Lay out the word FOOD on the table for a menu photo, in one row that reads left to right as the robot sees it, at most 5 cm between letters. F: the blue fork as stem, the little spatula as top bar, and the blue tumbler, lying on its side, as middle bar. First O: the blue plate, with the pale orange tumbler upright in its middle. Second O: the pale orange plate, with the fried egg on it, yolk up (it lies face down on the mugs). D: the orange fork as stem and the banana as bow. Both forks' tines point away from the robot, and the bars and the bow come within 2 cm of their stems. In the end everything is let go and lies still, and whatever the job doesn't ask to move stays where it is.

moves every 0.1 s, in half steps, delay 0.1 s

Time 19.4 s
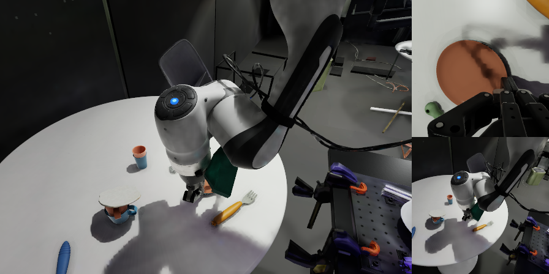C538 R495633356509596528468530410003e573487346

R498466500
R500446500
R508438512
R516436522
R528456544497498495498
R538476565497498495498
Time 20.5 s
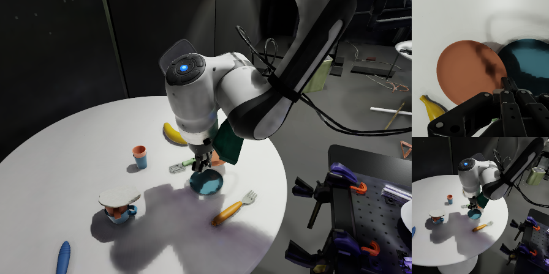C538 R502624375512594533467535412003e580482348

R513520546496494501498
R509524538498494502498
R507528536498494502498
R504530531496494501498
R500536522494494501498
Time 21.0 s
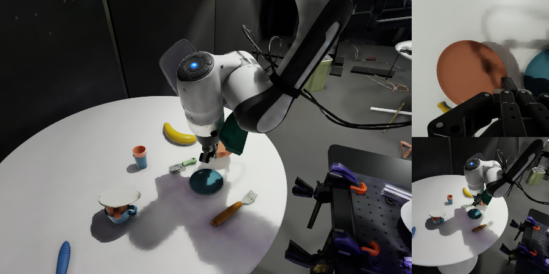C538 R506626384513593535467537413003e580482351

R497538514493494503498
R492538509493494503498
R491538506493496503498
R489536506493496503498
R487536503495498503498
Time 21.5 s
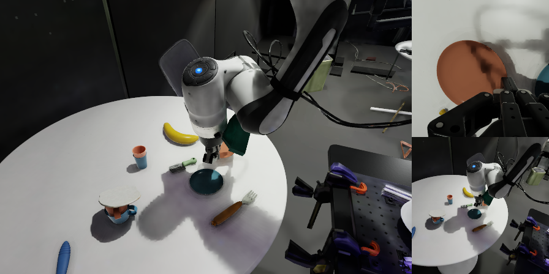C538 R508630386513593534469537412003e579484352

R483536503495498503498
R481532502495498503498
R480526500495498503498
R480522500495498503498
R480518500495498503498
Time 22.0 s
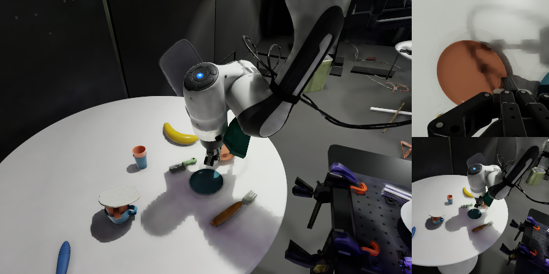C538 R508632386513593534469536412003e578485353

R480516500495498503498
R482516500495498503498
R484516499
R490514500
R496508501
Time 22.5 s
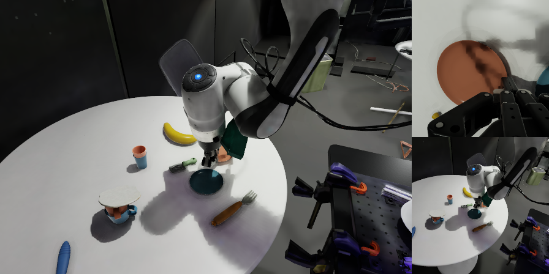C538 R506634386512594533469535412003e578486354

hold
hold
R502496500
R502496498
R502496498
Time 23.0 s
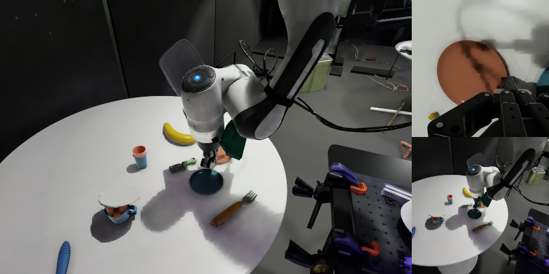C538 R505635387512594532469534411003e577487355

R503496496
R503496496
R503496496
R503496496
R503496496
R503496496
R502496498
R502496498
R502496498
R504496499
R504498499
R504498499
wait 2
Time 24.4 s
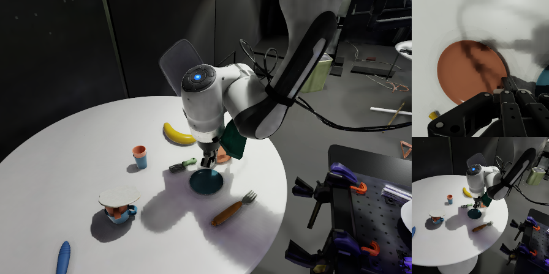C538 R505634387512594532469534411003e577487354

hold
hold
R500502500500500500514
R500502500500500500512
R500502500500500500511
hold
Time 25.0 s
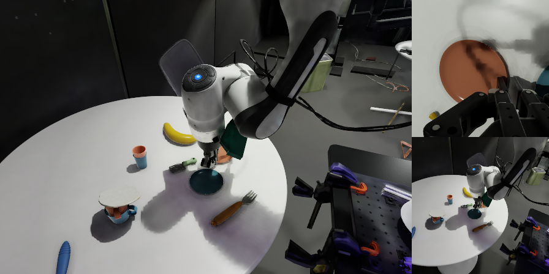C538 R506634386512594532470534411015e577487354

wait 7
R498490498
R497480493
R484460499498500502540
R474442507493500503540
R451436539485500505540
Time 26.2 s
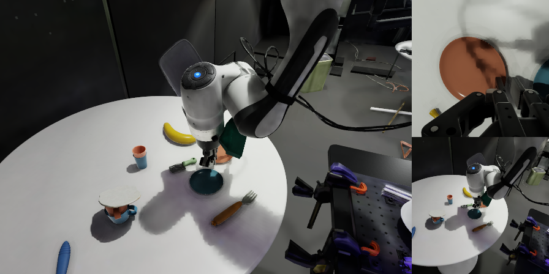C538 R504631386510595531469532411025e579486355

R435440570476500505531
R417452599470498506523
R403468615466498507514
R395484615464498509506
R388498610463496511500
